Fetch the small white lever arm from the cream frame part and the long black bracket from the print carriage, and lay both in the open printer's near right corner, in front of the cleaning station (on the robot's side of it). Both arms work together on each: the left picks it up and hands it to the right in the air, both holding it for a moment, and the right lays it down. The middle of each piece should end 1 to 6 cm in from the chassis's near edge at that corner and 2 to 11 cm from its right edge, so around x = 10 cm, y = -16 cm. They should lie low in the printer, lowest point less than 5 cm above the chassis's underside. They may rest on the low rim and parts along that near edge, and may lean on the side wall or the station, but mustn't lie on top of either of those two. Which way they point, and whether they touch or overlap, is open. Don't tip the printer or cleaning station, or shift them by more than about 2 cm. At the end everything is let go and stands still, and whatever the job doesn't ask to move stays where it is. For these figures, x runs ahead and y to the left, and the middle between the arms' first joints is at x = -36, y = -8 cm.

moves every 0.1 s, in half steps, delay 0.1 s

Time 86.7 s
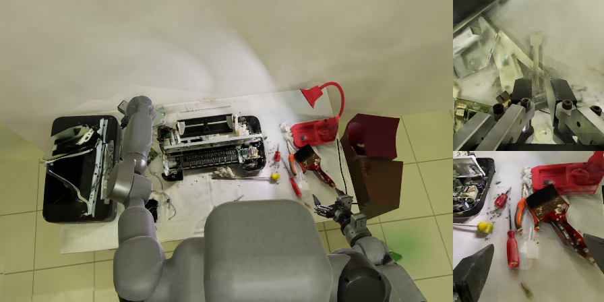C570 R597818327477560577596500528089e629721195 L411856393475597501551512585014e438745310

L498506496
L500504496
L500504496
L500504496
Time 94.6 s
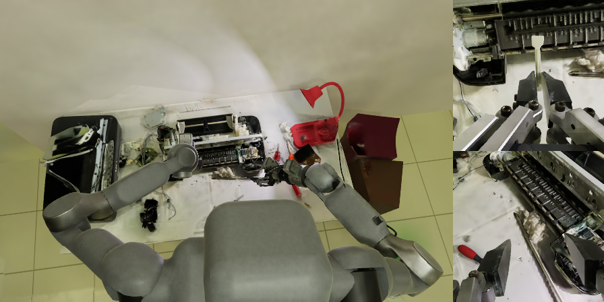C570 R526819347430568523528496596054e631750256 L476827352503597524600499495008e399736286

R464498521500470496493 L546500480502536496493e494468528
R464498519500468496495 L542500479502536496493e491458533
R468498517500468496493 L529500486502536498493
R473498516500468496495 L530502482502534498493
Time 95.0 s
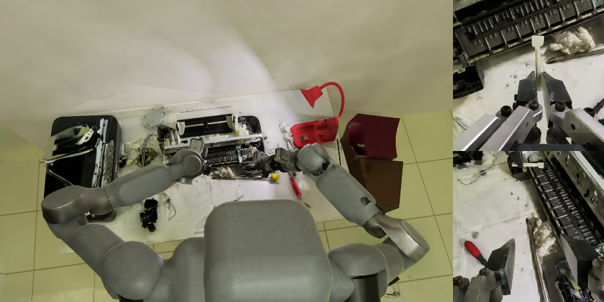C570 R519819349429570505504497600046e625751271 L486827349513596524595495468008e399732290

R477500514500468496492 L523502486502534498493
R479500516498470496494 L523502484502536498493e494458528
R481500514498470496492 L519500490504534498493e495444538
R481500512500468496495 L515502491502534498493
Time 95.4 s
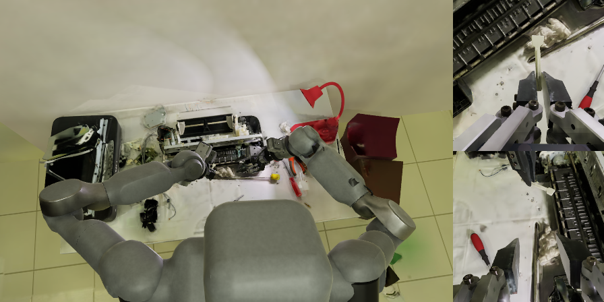C570 R514819350432572488481498598037e619751284 L492827346521595522584494445008e398726294

R489500511500482498500 L505502492500520500493
R489500509500482498495 L500504496502520500493
R492502503498476496495e475478556 L509504493502528498493e503456530
R489498507500482498500e484474549 L503504494502518500493e505454533
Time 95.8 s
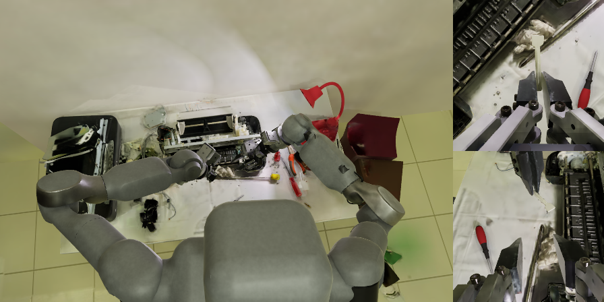C570 R512819350436573476464499593031e613749294 L495827345527594519572493431008e398719299

R495500508500480496495 L500502498502522500493
R494504503499472494500 L507502493502532498493
R489500507500482498500 L500502498502518500493
R493498509e498474528 L502504498502518500493e514458529
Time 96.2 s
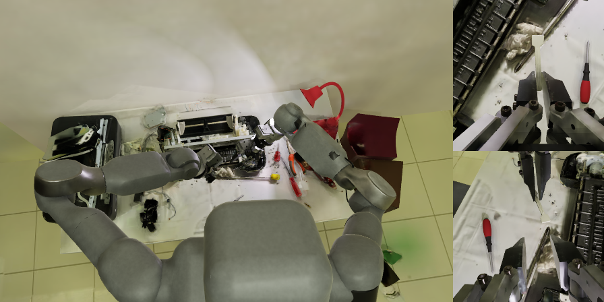C570 R510819351441574467451499587027e608746303 L496826344531594516560494420008e399712304

R504502502e512472519 L508502495502530498493e519446540
R510504501 L496502500502520500493
R504502500 L490504503
L494504497
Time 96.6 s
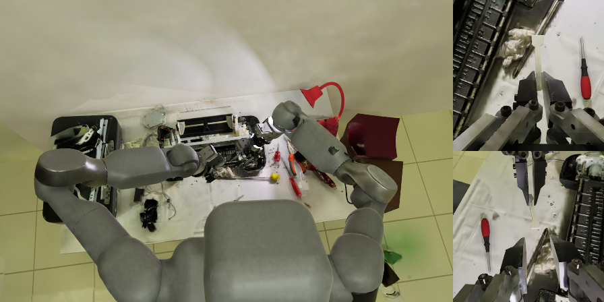C570 R511819352441574467451500587027e609743306 L498826344534593513549494413008e401707308

L496502500
L496502500
L496502500
hold
hold
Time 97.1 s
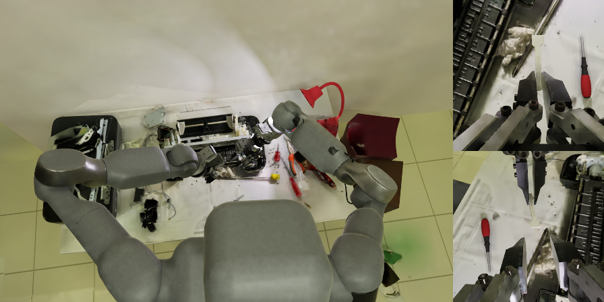C570 R510819351441574467451500587027e608743306 L497827344534593513549494413008e401707308

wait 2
R489512493498502500500
R479522486498506500500
R476526480498506500500
R483518483e500498502
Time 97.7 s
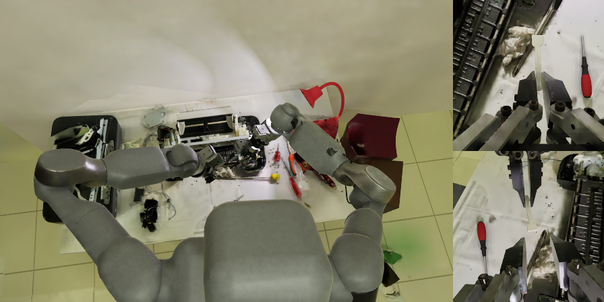C570 R507822350440574469454500589027e608744305 L497827344534593513549494413008e401707308

R487514487e499492508
R493514491
R493514493
R491512493498502498500
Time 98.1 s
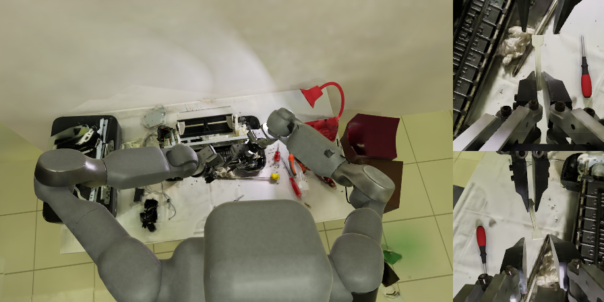C570 R505825349440574469454500589027e608744306 L497827344534593513549494413008e401707308

R493510493
R493512493
R491512493
R493512491e499494506
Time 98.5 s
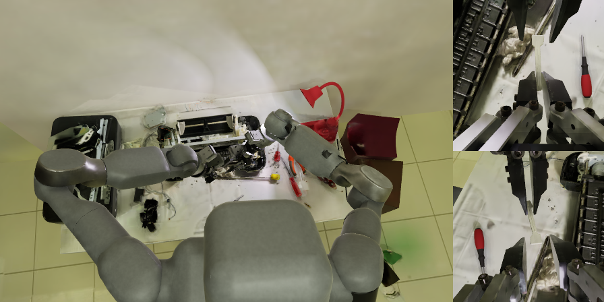C570 R503826348440574469455501589027e607744306 L497827344534593513549494413008e401707308

R497508494500500500473e501492506
R504504498500498500473
R504500502500500500484
R502500500500500500490
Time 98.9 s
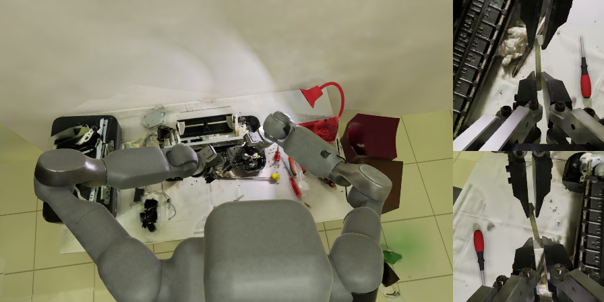C570 R503827347440573468454501589011e606744306 L498827344535593513549494413008e401707308

R502500500500500498490
R502500500500500500490
hold
hold
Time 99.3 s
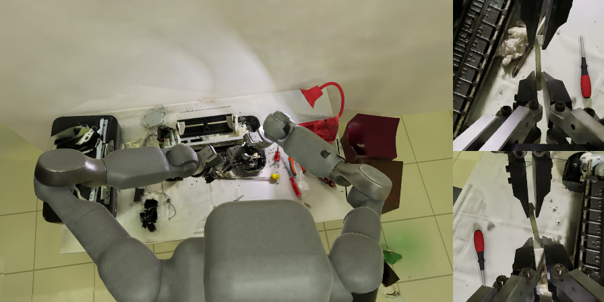C570 R503827347440574468454501589011e606744306 L498827344535593513549494413008e401707308

hold
hold
L500500500500500502515
L500500500500500502515
L500500500500500500512
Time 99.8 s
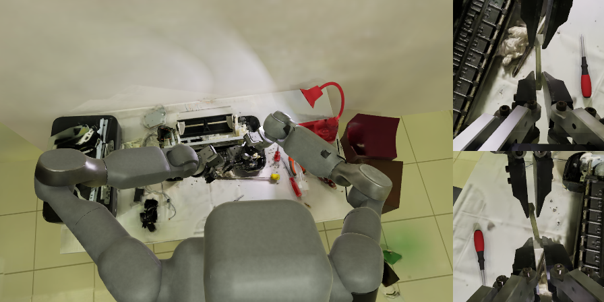C570 R503827347440574468454501589011e607744306 L497827344533593513549494413017e401707308

hold
hold
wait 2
R523512512500504498490 L475496486500494500500
R546522524500508498490 L448492471502488500500
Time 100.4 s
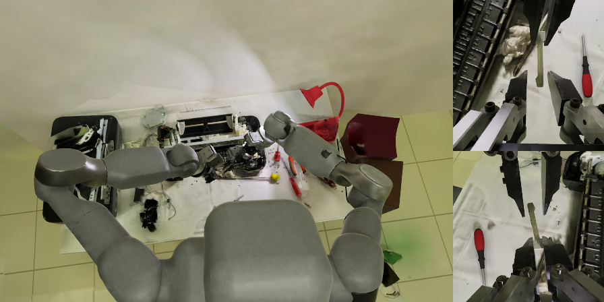C570 R504828347440574469455501589011e607743306 L495826343533593514550495414021e399706305

R554524527500510498490 L439498459502488500500
R546520524500510498490 L446506453500490498500e465472463
R538516519500508498490 L444510453498492500500e469470465
R523510512 L460506473
